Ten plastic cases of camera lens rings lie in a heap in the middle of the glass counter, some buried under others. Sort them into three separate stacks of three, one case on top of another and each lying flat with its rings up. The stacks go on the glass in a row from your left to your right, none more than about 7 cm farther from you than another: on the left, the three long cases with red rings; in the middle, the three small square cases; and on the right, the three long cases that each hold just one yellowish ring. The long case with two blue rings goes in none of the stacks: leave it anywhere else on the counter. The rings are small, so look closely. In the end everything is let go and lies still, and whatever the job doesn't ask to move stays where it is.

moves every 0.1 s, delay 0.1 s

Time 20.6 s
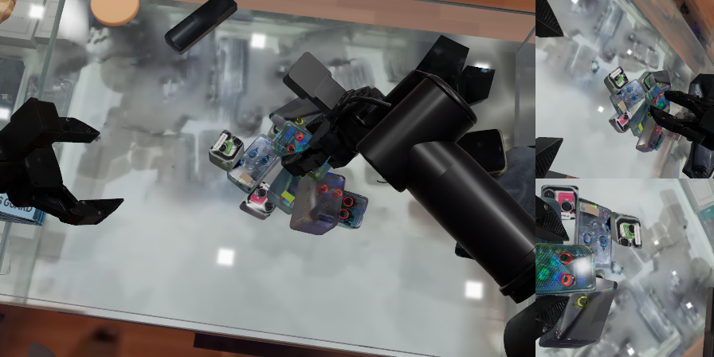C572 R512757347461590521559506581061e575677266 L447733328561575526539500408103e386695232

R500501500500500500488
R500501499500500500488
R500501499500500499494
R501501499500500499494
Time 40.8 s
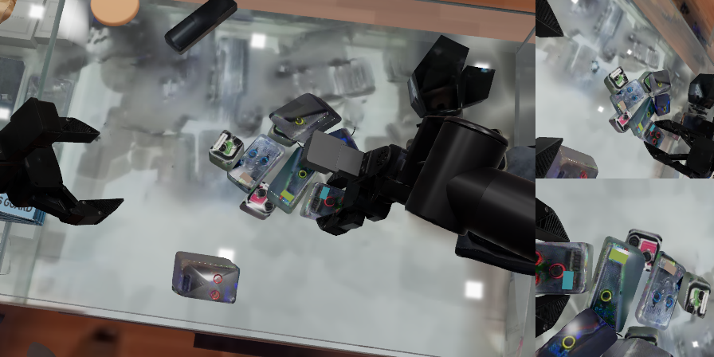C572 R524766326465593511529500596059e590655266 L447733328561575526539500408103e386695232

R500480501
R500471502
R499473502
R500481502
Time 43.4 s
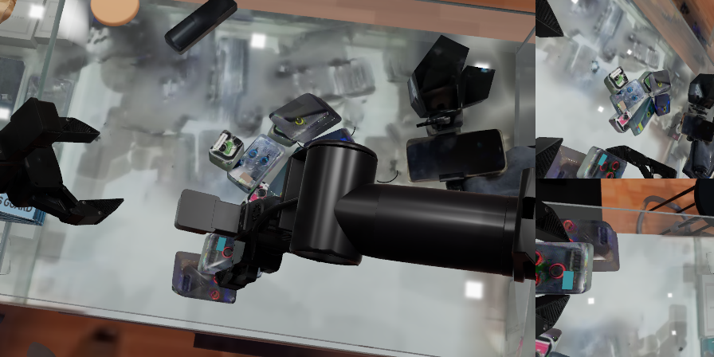C572 R483755301464593504515501599059e572652273 L447733328561575526539500408103e386695232

R477508486e487518501
R480510487499498501500
R487507491
R495505497
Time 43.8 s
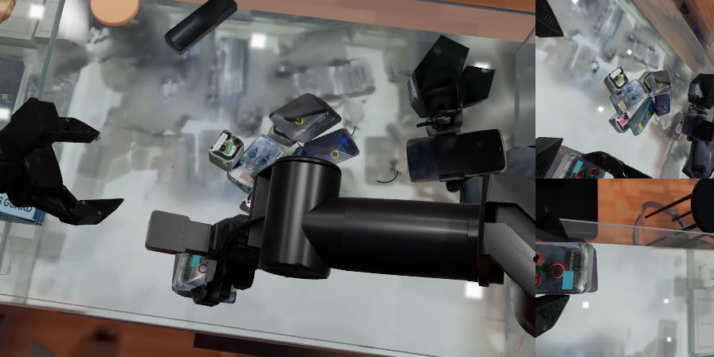C572 R474758296463593503512502599059e567657274 L447733328561575526539500408103e386695232

R499505500
R499504499500500500515e500509499
R499502499500500500515e500508499
R499501498500500500512
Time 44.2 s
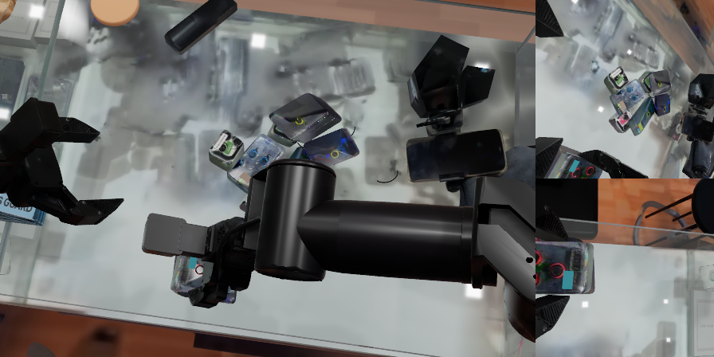C572 R474759296463593503511501599065e566659274 L447733328561575526539500408103e386695232

R499500499500500500505
hold
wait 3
R500491500
R500483500
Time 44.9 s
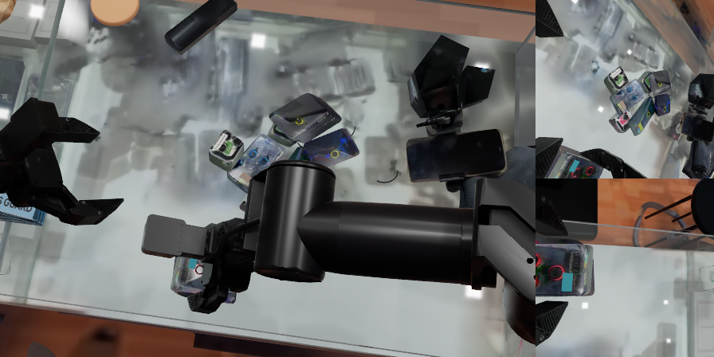C572 R473759295463593503511502599073e566659274 L447733328561575526539500408103e386695232

R499479502
R500480503
R500488502
R500495502e502502499
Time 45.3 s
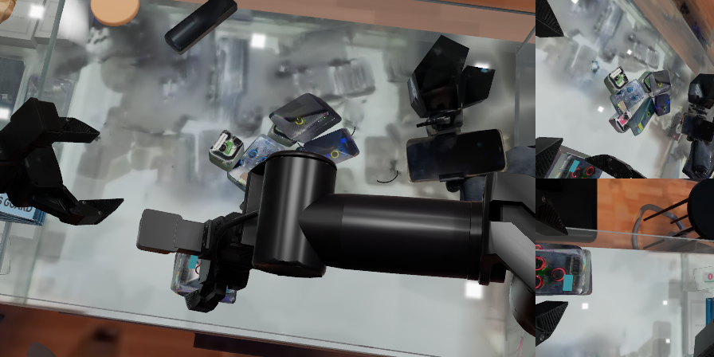C572 R473752295463593503511502599073e567656274 L447733328561575526539500408103e386695232

Re502505499
hold
hold
hold
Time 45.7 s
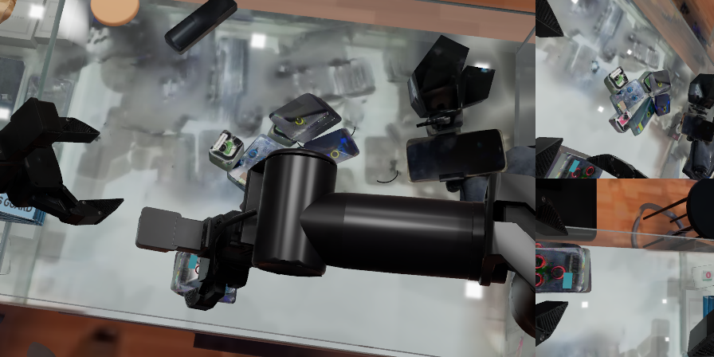C572 R473751296463593503512501599073e568657274 L447733328561575526539500408103e386695232

hold
R503500502e503500500
R510499507500502501500e510500498
R520498513500505502500e521500496
R529497519500507504500e531499493
R538496523500508505500e539499489
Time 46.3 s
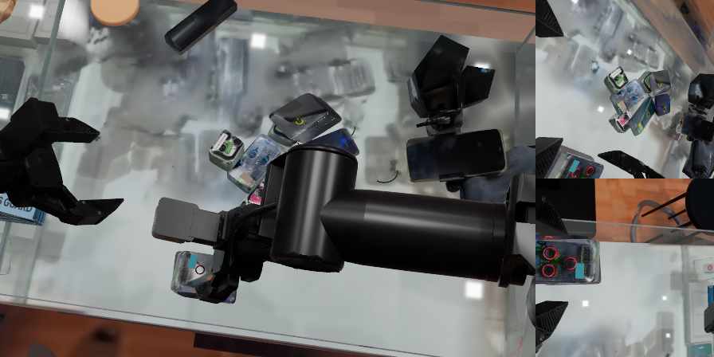C572 R479750299461592505516502599073e573657272 L447733328561575526539500408103e386695232

R549495526500509505500e545499484
R556493526500510505500e550498478
R561491524501511506500e552498472
R565489521502512507500e554497465
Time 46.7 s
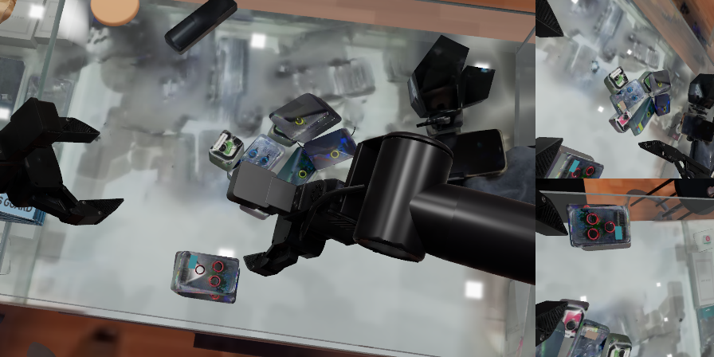C572 R499748310455589510528503596073e592656265 L447733328561575526539500408103e386695232

R570488517502513507500e553496459
R572488511502512506500e549496454
R572486506503512506500e545495449
R569484501504511506500e540495445
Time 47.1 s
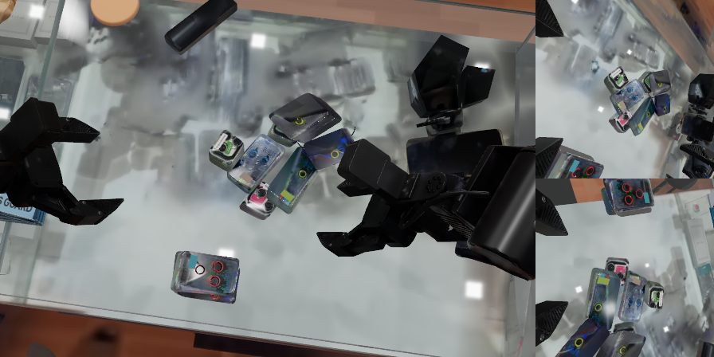C572 R527743316449583521543504590073e613654248 L447733328561575526539500408103e386695232

R567484496504510505500e534495444
R561485492504510504500e527495444
R555485488504509504500e521495447
R547486486503508503500e515496450
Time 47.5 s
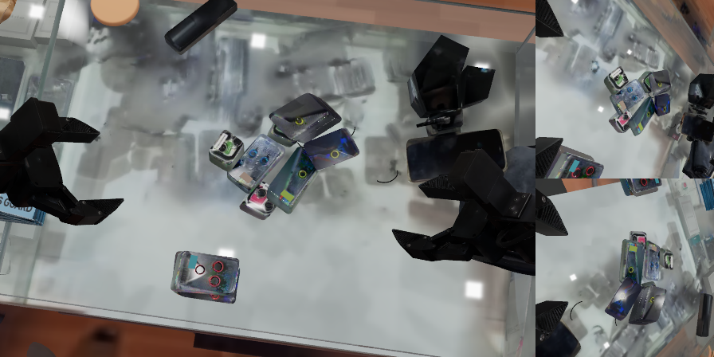C572 R553736314447578533555502583073e626653226 L447733328561575526539500408103e386695232

R540488487503507502500e510497457
R530489489503505502500e506497465
R522492490502504502500e504497474
R512495494e502498484
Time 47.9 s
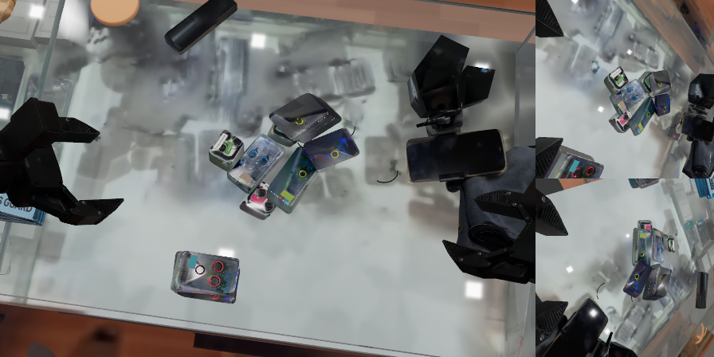C572 R568731309448575541562501578073e630651210 L447733328561575526539500408103e386695232

R505498498e501499494
hold
hold
hold
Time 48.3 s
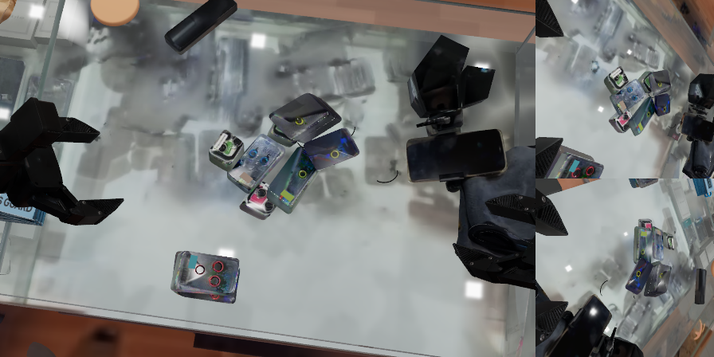C572 R570731308448574542563501577073e630651206 L447733328561575526539500408103e386695232

hold
L502501501500499499500e501501500
L507503506499498497500e503502504
L514506511498496494500e507504510
L522509518497494493500e510505515
L528511522495492492500e513505521
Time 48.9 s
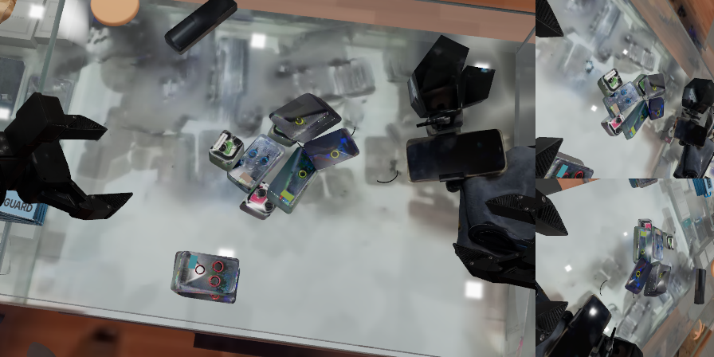C572 R570731308448574542563501577073e630651206 L451735331564572528543496410103e388696234

L534512525494491491500e516504525
L537513526493490491500e518503529
L540516525491491493500e521501533
L542517523490491496500e523497536
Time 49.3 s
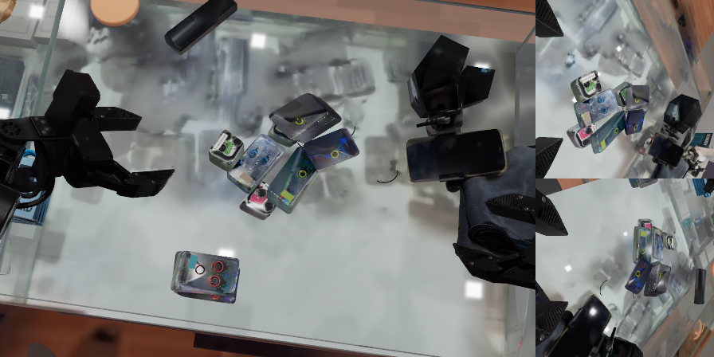C572 R570731308448574542563501577073e630651206 L464742341568567530554481418103e394697244

L543517521490491499500e524493538
L539516517489493502500e525489539
L534515513489494505500e525486538
L529512511491494507500e525482536
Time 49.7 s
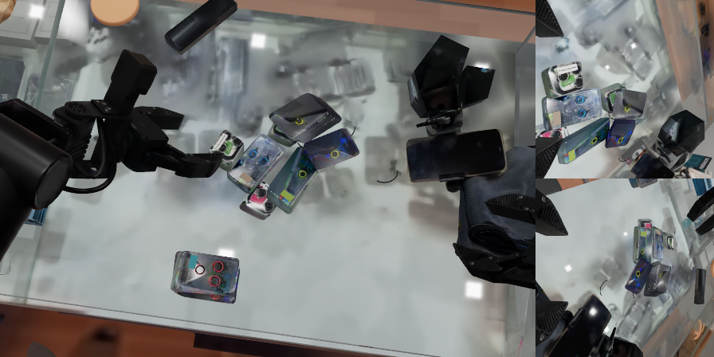C572 R570731308448574542563501577073e630651206 L480751347564572527564468430103e403694258

L522510508492495510500e523479534
L512509507493496512500e523477531
L506504507494497512500e521476528
L500500506495497512500e519476524
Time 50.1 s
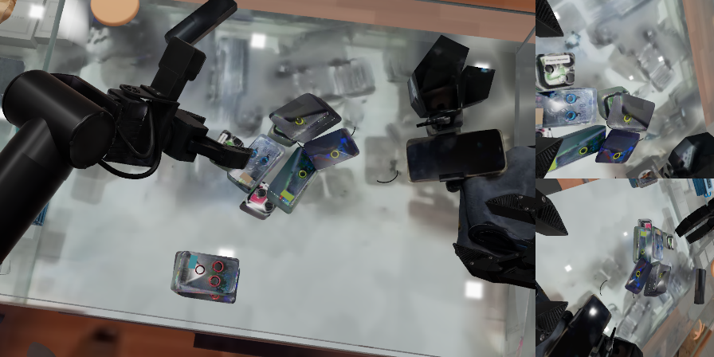C572 R570731308448574542563501577073e630651206 L486757349551583521574470440103e412687271

L496497507497497512500e516478520
L495496507499498510500e513482515
L495496505499499508500e510486511
L497497503499500505500e507491507
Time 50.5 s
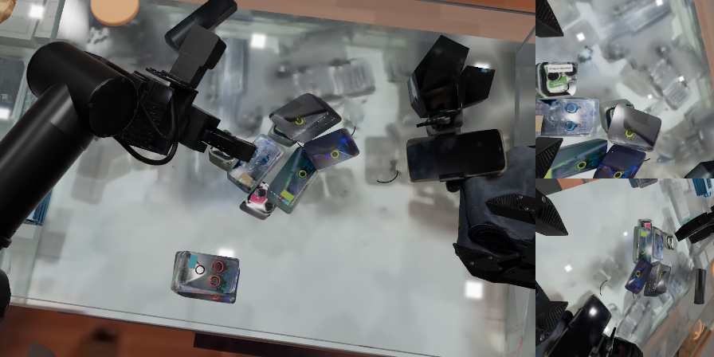C572 R570731308448574542563501577073e630651206 L485757351537591519580479444103e418679278

L500497502e503496503
hold
hold
hold
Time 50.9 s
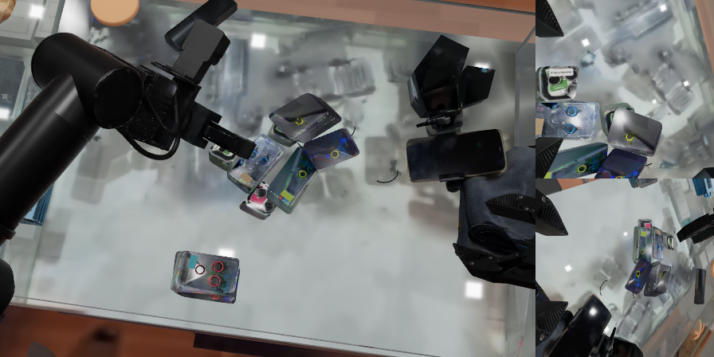C572 R570731308448574542563501577073e630651206 L484756351534592518581481444103e419677279

hold
L500501500500500500494
L500503500500499499494
L500506500500499499488
L499509499500499499488
L498511499500499500488
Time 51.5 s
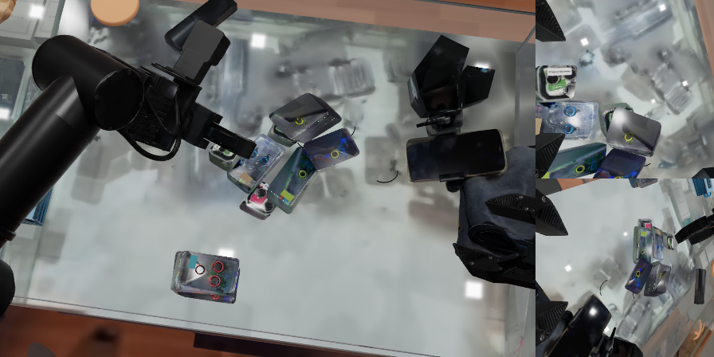C572 R570731308448574542563501577073e630651206 L484757352535592519581481445094e419678279

L498512499499499500488
L500514499499500500488
L502515498500500499488
L502511497500500499488
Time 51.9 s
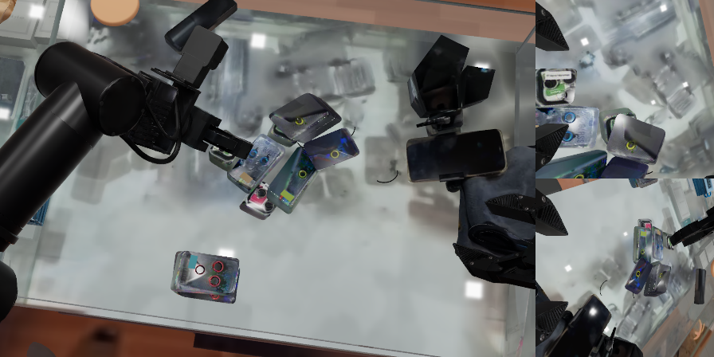C572 R570731308448574542563501577073e630651206 L484761352535592519582480446079e420679279

L500509497499500500490
L500507499500500500494
L501505499500500500488
L501503498500500500488
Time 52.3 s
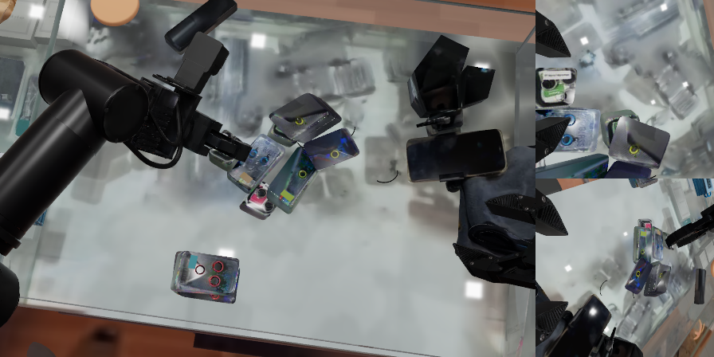C572 R570731308448574542563501577073e630651206 L484764351535592519582480446067e420681278

L501502499500500500488
L501501499500500500488
L501501499500500500488
L501501499500500500488
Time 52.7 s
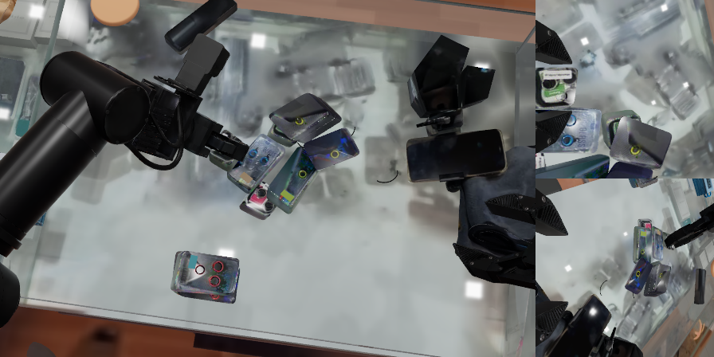C572 R570731308448574542563501577073e630651206 L484765351535592519582481446051e420681278

L501501499500500500488
L501501499500501499488
L501501498500501499494
L500501499500500500494
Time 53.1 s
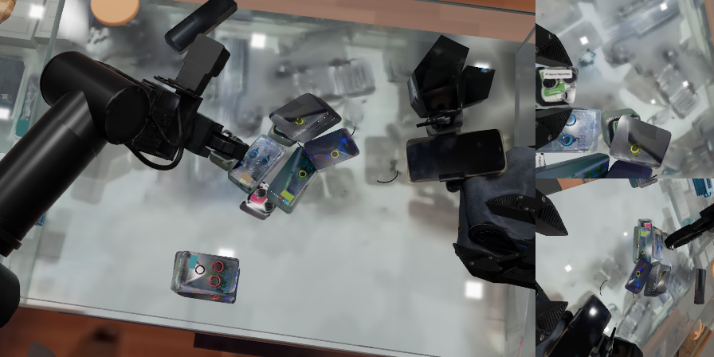C572 R570731308448574542563501577073e630651206 L485765351535592519581480445048e420681278

L499497500500500500494
L500492499499500500504
L500487500
L500483503
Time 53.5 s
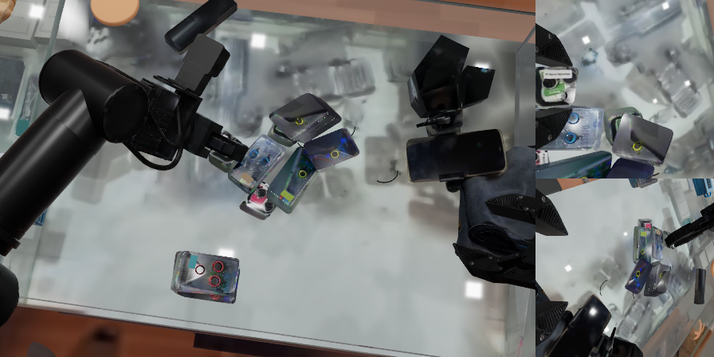C572 R570731308448574542563501577073e630651206 L484763350535592518581480446048e420680278

L500483502
L500485502
L500486501
L500487501e494490502
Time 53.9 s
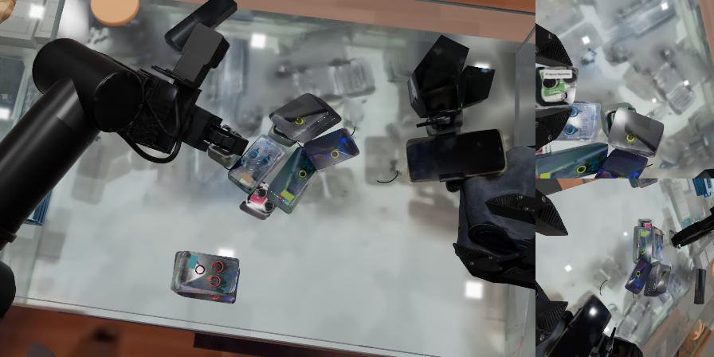C572 R570731308448574542563501577073e630651206 L485758351535592518581480446048e419678279

L499492502e494491502
L496497504
L498499502
hold
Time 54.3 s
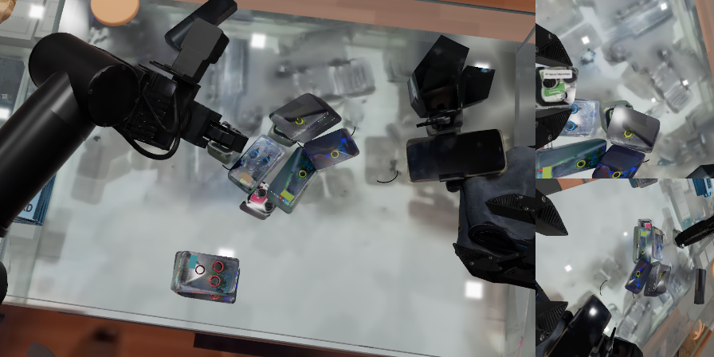C572 R570731308448574542563501577073e630651206 L485755351535592518581480446048e418676280

hold
L502499495501498500500
L505500489501497501500
L505502488
L504503487500498500500
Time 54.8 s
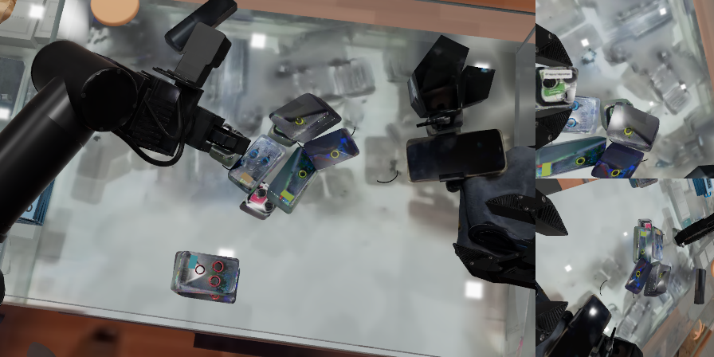C572 R570731308448574542563501577074e630651206 L486754349534592520583481447048e417678278

L504502487501497501500
L506503484500497501500
L506502484500497500500
L506502485501497500500
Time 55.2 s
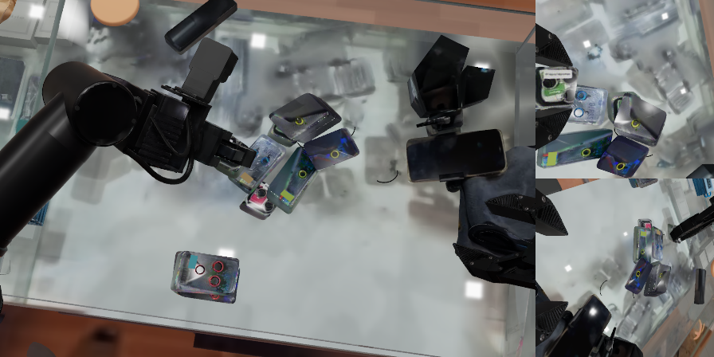C572 R570731308448574542563501577074e630651206 L488754344532592523585483451048e415682276

L505503485500497501500
L505503486500497501500
L505502487
L505502485500497501500e494505494
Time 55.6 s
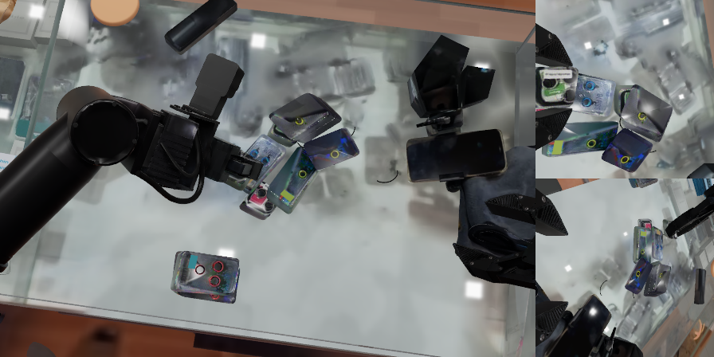C572 R570731308448574542563501577074e630651206 L490754339529592525588485454048e413685273

L505502485500496501500
L505503484500497501500
L505503483500498501500
L506503484500498501500
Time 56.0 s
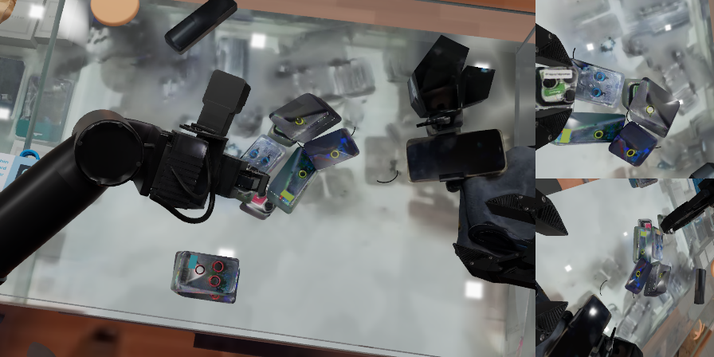C572 R570731308448574542563501577074e630651206 L492754334527592528590486459048e411688270

L506502485501497501500
L505502487
L505502485500498500500
L504501486500496501500
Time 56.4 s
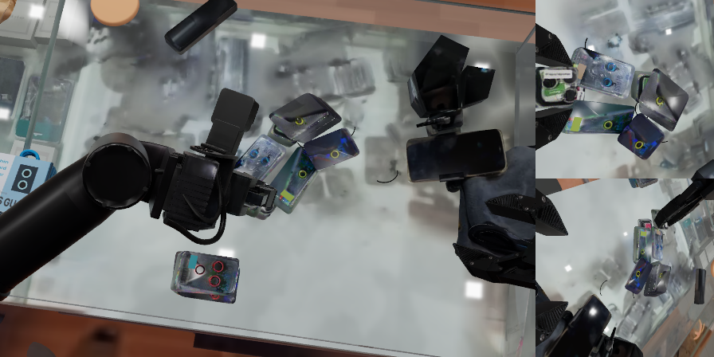C572 R570731308448574542563501577074e630651206 L494754329524592530592488462048e411691268

L506502484500497501500
L507502484500497501500
L508502483500497501500
L509502482500498500500
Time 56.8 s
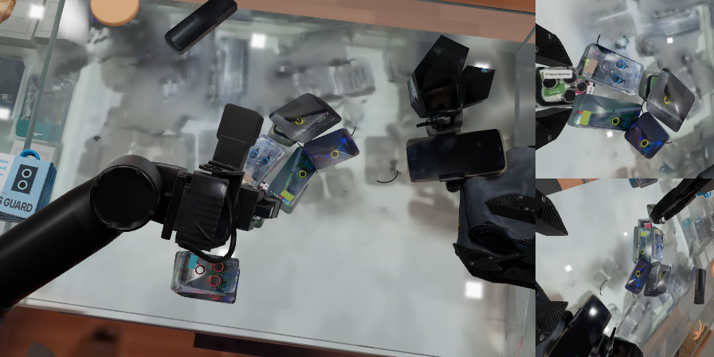C572 R570731308448574542563501577074e630651206 L495754324521592532594490467048e410693265

L508502482499498500500
L506502486499498501500
L507503486500498501500
L507503485500497501500e499501499
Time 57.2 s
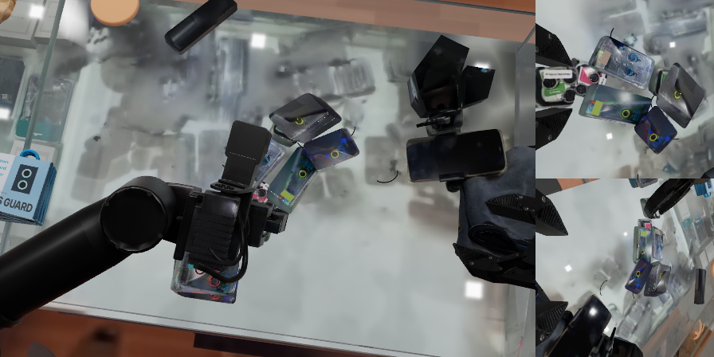C572 R570731308448574542563501577074e630651206 L497755319518593533595492471048e411696263

L508504483500497501500e499500499
L505503485
L506503486501498501500
L506504485500497501500
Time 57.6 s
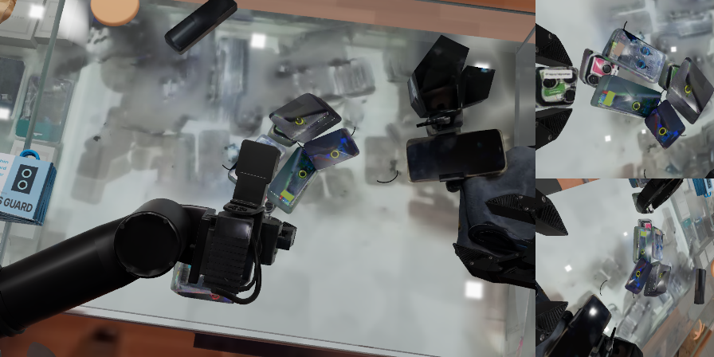C572 R570731308448574542563501577074e630651206 L500756314515593535597493475048e412697263

L508504482499497501500e502502500
L506503487e500498503
L505503489501499501500
L504504490501497501500
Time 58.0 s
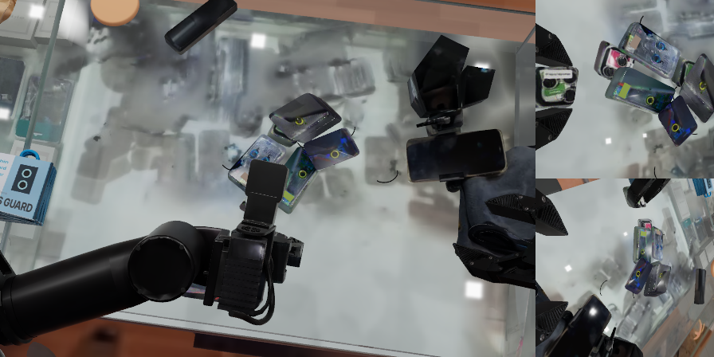C572 R570731308448574542563501577074e630651206 L502757308513593535598495479048e413698262

L507507484500498501500
L507508484499498501500e504501501
L507507483499498500500e503499503
L506505487501498501500
